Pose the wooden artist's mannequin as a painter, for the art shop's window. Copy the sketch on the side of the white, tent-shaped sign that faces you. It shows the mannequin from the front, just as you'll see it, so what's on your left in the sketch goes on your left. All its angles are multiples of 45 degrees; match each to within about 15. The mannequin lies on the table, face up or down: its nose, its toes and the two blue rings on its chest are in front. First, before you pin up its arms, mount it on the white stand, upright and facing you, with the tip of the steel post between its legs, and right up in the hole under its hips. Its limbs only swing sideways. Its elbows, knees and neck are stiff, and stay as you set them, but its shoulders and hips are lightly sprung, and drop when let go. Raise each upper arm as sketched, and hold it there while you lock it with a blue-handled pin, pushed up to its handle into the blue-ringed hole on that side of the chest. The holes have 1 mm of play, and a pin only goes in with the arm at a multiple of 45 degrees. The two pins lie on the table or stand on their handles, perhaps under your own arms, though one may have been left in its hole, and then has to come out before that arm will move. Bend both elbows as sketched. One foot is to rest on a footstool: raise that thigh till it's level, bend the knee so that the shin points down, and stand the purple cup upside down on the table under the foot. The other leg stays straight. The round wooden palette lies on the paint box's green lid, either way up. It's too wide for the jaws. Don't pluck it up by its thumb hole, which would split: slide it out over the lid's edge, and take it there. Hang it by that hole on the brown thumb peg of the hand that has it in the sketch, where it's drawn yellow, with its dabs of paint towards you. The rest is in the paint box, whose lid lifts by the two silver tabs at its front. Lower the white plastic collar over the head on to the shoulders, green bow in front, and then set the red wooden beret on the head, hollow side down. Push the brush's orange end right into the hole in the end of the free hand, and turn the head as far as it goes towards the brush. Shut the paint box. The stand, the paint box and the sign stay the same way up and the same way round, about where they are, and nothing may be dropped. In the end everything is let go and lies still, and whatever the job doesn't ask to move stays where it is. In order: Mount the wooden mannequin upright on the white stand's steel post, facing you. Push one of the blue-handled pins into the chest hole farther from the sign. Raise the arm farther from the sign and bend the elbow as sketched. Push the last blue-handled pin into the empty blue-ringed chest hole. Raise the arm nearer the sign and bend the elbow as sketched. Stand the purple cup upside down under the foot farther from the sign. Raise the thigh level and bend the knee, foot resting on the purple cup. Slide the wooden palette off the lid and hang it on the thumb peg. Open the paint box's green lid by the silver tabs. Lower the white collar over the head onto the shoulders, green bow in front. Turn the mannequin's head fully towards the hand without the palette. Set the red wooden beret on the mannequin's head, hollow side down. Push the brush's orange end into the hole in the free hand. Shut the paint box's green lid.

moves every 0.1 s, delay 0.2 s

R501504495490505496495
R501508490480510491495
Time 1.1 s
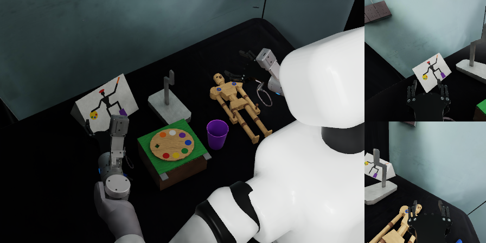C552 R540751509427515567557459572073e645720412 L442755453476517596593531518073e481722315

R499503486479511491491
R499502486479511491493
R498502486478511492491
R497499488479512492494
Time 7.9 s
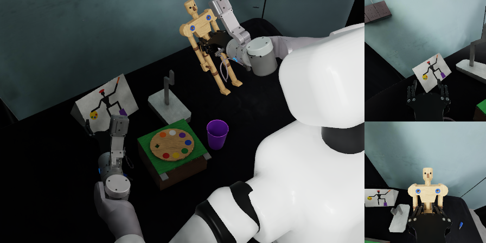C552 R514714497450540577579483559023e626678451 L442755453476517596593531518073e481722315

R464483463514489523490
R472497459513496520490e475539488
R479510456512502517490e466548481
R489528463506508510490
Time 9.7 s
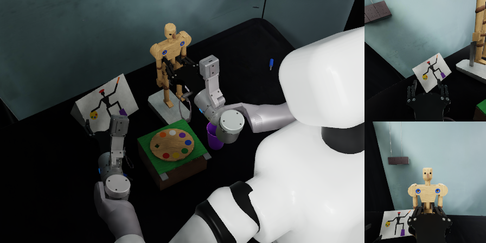C552 R492717479444486582583496556023e605708436 L442755453476517596593531518073e481722315

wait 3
R500503499499500501490
R501506498
R501507499499500501490
R501508499e505511491
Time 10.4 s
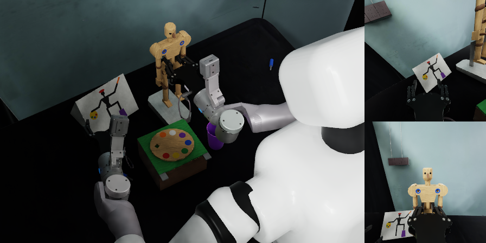C552 R491717479444486581582497556023e605708436 L442755453476517596593531518073e481722315

R501509499e505513489
R503510500
R502508500
R500508500
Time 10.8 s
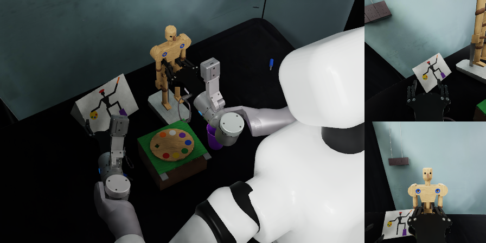C552 R491719479444486581582499557023e606711433 L442755453476517596593531518073e481722315

R500507500e503509492
R501508499e504510491
R502511500
R501510499
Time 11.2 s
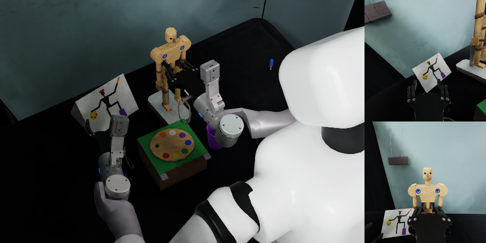C552 R491721479444485581582498557023e606713432 L442755453476517596593531518073e481722315

R500508499
R500509499
R500509499e502508492
R500509499e503508491
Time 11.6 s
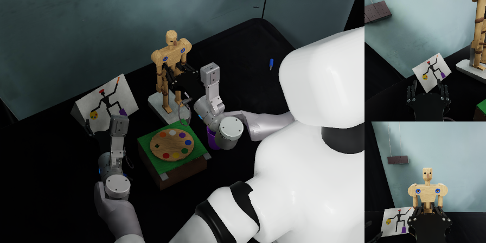C552 R492723479444486582583499556023e606715430 L442755453476517596593531518073e481722315

R501511499
R501510499
R500509499
R500509499
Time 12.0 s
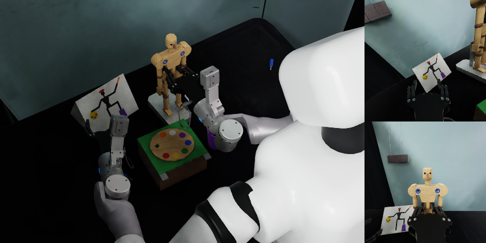C552 R492726479444486582583499556023e606717428 L442755453476517596593531518073e481722315

R500509499
R500506499
R500504499e503504495
R501503499e503504496
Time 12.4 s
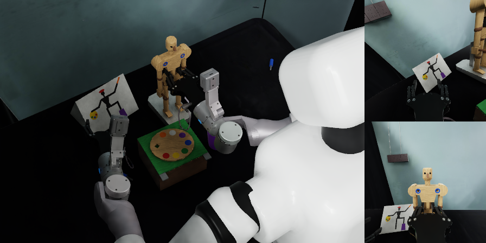C552 R492728479444486582583499556023e606717427 L442755453476517596593531518073e481722315

R501503499
R500502499
R500502499
R501502499
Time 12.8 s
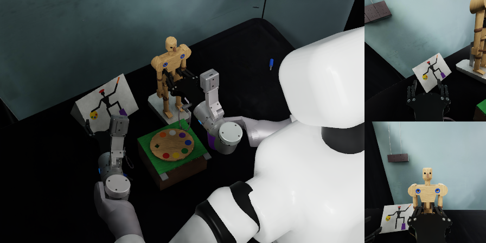C552 R492728479444486582583499556023e606718426 L442755453476517596593531518073e481722315

R501502499
R500502499
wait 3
R500501500499499500514
R500501500499499500513
R501501500500500500510
hold
hold
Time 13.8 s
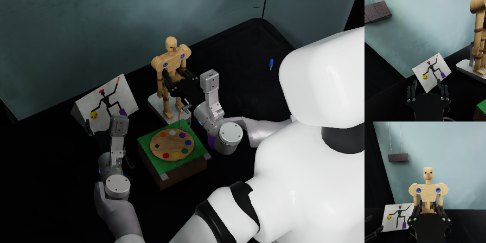C552 R491729478443486581582499557034e606718426 L442755453476517596593531518073e481721315

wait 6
R508502488 L517488496495506495493
R517504476 L533476492491512491493
R527511483495502498500 L539465490491515491487
R534516497490505497500 L540468489490515491491
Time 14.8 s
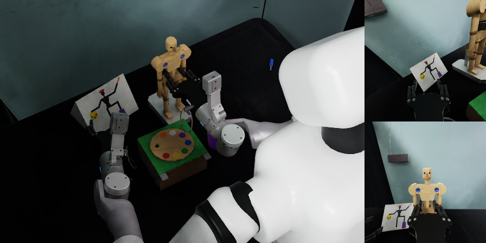C552 R494729476444486582583499556035e608719425 L447753452482523596596526512069e479719312

R541518516486509497500e529509487 L539467490490515491487
R543520527482511497500e528508486 L539467490491514490491
R547523532480513497495 L537466491491514490487
R545519532482512497495 L538467491491515491491
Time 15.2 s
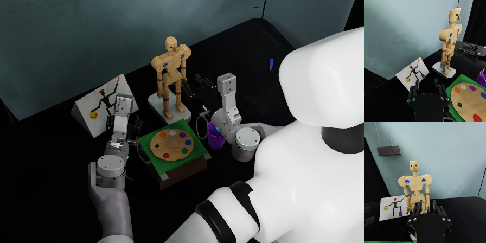C552 R508736477451502587587504549035e618721423 L464741448508539592599510487054e471711306

R545518533483512496494 L536465492491514491488
R545518533483512496500e516501494 L537465491491514491492
R545518533482512497500e512502492 L537465492491514491487
R546520532481512497500 L538467492491514490491
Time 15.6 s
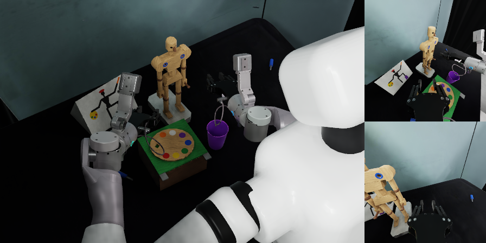C552 R526746490468529590595509531029e627720422 L481729443533549581594491467040e465706309

R546518533483512496500 L538466492491514490487
R545517534483512496500 L538466492491515490491
R545517535483513496494 L521479497495509495495
R546516536483513496494e492497507 L505493501e491487503
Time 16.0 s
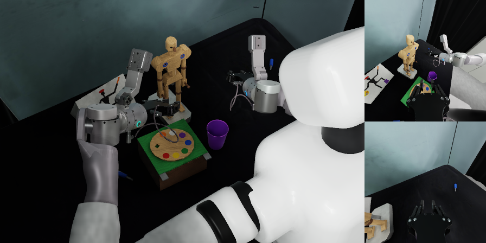C552 R544756502484556582599510512028e630720421 L497717438557553563582471451025e460703317

R546517535483512496494e488497509 Le491486496
R544518533482513497500 L498501500
R543518534482513497500
R542517534482512497500
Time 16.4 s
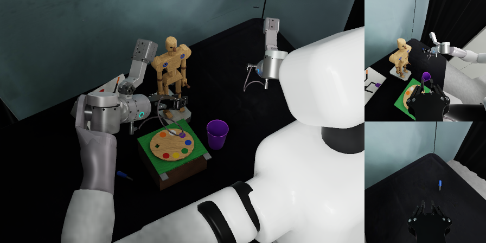C552 R563765515501576565600504493022e628717425 L501713438561553559579467448023e457699320

R525509521490508498500 Le495491496
R506499508498503500500 Le495491496
R496499500 L498501500
R498499500
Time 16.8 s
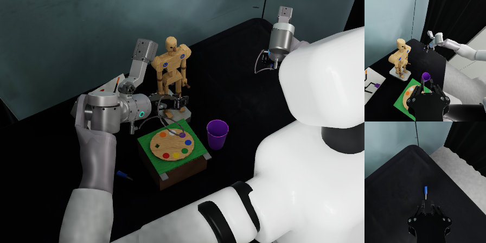C552 R577770525512586549598498479021e622712432 L501713438561553559579467447023e456698320

R498500500
R498500500
hold
hold
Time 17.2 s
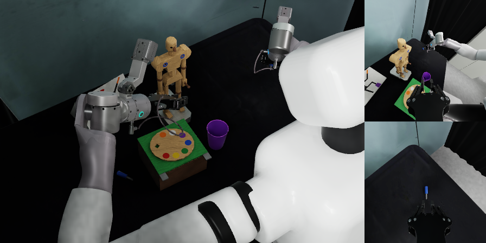C552 R577770525512586549598498480021e622713432 L501713438561553559579467448023e456697320

hold
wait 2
R499501504
R499503507
R501508508
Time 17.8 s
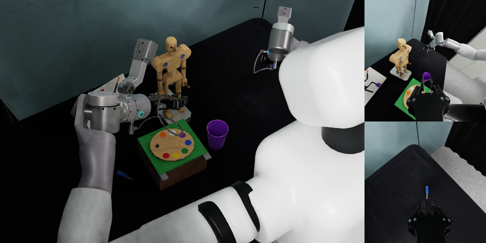C552 R576770526511587549598499480021e621712433 L501713438561553559579467448023e456697320

R501511507
R502511505
R502508505
R502506503
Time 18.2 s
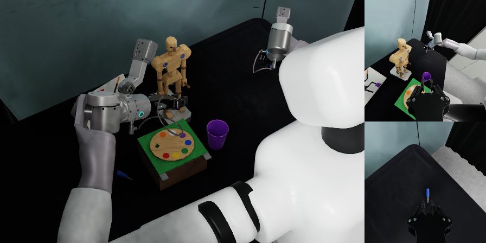C552 R576774528511587549598499480021e619711434 L501713438561553559579467448023e456697320

R501505503
R501506503
R501507504
R501505503
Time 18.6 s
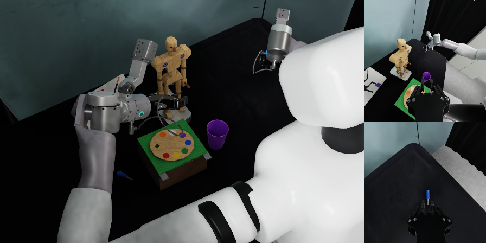C552 R577776530511587549598499480021e618711434 L501713438561553559579467448023e456697320

R501502501
hold
R501501500500500499480
R501502500500500499480
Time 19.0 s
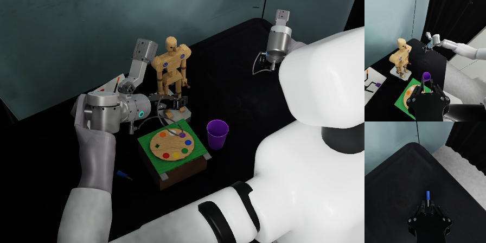C552 R577778531511587549598499480021e617711435 L501713438561553559579467448023e456697320

R500501500500500499490
hold
hold
hold
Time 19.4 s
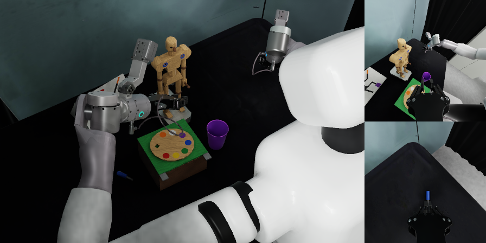C552 R577778531512587549598498480005e617710435 L501713438561553559579467448023e456697320

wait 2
R500487500 L500500500500500500506
R500473499 L500500500500500500506
R488467489507494503496 L500500500500500500505
R479470477512489505496 Le496491497
R474480463514486505496 Le495489496
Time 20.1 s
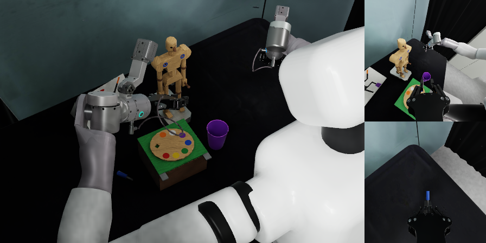C552 R576771530511586550598498481005e619711434 L501713438561553559579467448027e455696320

R472481461515485504496 L498501500
R470483458515483504496
R469482458515483505496
R470483457515484505496
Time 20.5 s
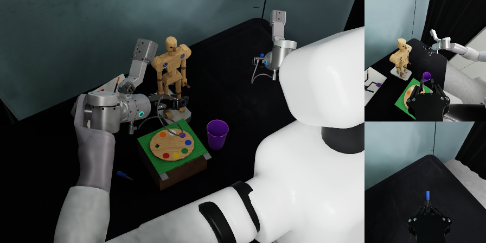C552 R564761517494573568600507501005e633716425 L501713438561553559579468448028e454694319

R469483457515484505496e522504479 Le495489496
R469484456515484504496e519503481 Le495489496
R469485456515484504496 L498501500
R469484456515484504496
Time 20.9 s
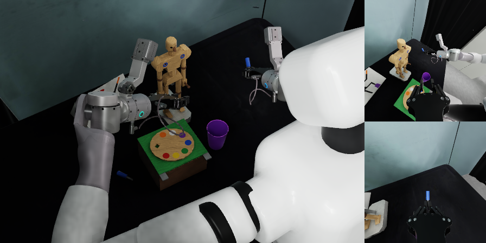C552 R551752501473554580596511526005e643718417 L501713438561553559579467448028e454693319

R470484457514484504496
R469484457514484505496
R469483457515484505496
R469484457515484504496 Le497491497
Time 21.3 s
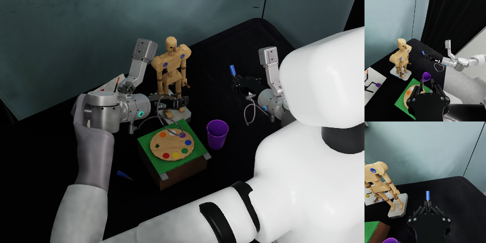C552 R538744484451532581587508549005e648718413 L501713438561553559579467448028e453692319

R469484458514484504496 Le496491497
R470484458514484504496
R469483459515484504496
R468482459515484505496
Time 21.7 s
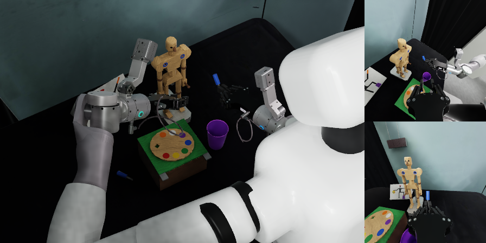C552 R525736467432510573573500568005e648718412 L501713438561553559579468448028e452690319

R468482460515485505496
R469482460515485505496
R469481460515484505496
R481489477509491503496 Le498494498
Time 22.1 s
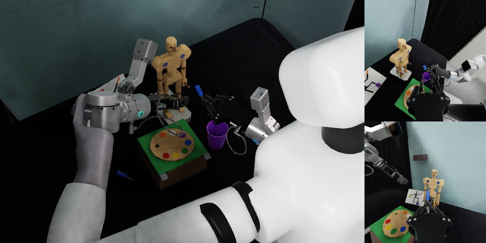C552 R512728450417490555556487582005e645719413 L501713438561553559579467448028e452690319

R494497495502498501496e497503497 Le498494498
Re501502495
hold
hold
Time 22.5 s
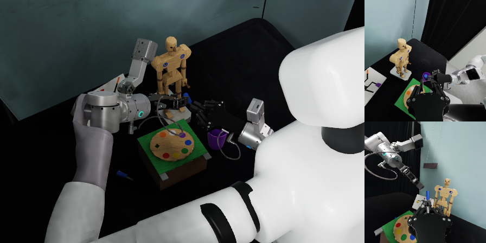C552 R505724442412481544548480586005e642720414 L501713438561553559579468448028e452688318

hold
hold
L502504504499500498500
L504507508498500497500
L508508509
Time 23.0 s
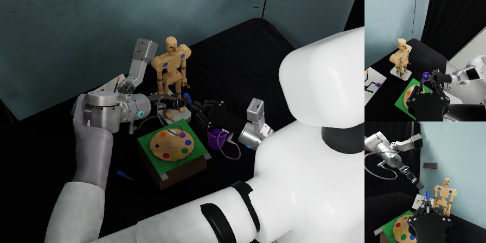C552 R506724442412482545548480586005e642721413 L501713438561553559579467448028e452689319

L508507508
L508507506
L506506505
L506504504
